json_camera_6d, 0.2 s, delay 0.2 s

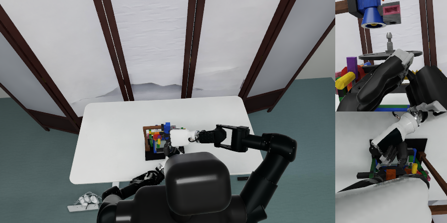R 39 158 1021, -9 34 93, -99 4 -11, 15, tips -18 143 184, -14 177 188, -25 143 149, -46 148 144, -68 151 138. L 23 148 1135, -21 -95 24, 96 -15 23, 15, tips 45 121 189, 45 179 194, 49 130 149, 69 134 140, 89 138 129. Camera 1182, -1 -57 -82
{"right": {"position": [0.039, 0.158, 1.021], "rotation": [0.073, 0.939, -0.337, -0.993, 0.037, -0.112], "gripper": 0.015, "thumb": [-0.018, 0.143, 0.184], "index": [-0.014, 0.177, 0.188], "middle": [-0.025, 0.143, 0.149], "ring": [-0.046, 0.148, 0.144], "little": [-0.068, 0.151, 0.138]}, "left": {"position": [0.023, 0.148, 1.135], "rotation": [0.185, -0.283, -0.941, 0.961, -0.150, 0.234], "gripper": 0.015, "thumb": [0.045, 0.121, 0.189], "index": [0.045, 0.179, 0.194], "middle": [0.049, 0.130, 0.149], "ring": [0.069, 0.134, 0.140], "little": [0.089, 0.138, 0.129]}}

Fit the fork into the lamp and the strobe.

{"right": {"position": [0.039, 0.158, 1.021], "rotation": [0.073, 0.939, -0.337, -0.993, 0.037, -0.112], "gripper": 0.000, "thumb": [-0.018, 0.143, 0.184], "index": [-0.014, 0.177, 0.188], "middle": [-0.025, 0.143, 0.149], "ring": [-0.046, 0.148, 0.144], "little": [-0.068, 0.151, 0.138]}, "left": {"position": [0.027, 0.137, 1.134], "rotation": [0.186, -0.276, -0.943, 0.962, -0.146, 0.233], "gripper": 0.000, "thumb": [0.045, 0.121, 0.189], "index": [0.045, 0.179, 0.194], "middle": [0.049, 0.130, 0.148], "ring": [0.069, 0.134, 0.140], "little": [0.089, 0.138, 0.129]}}
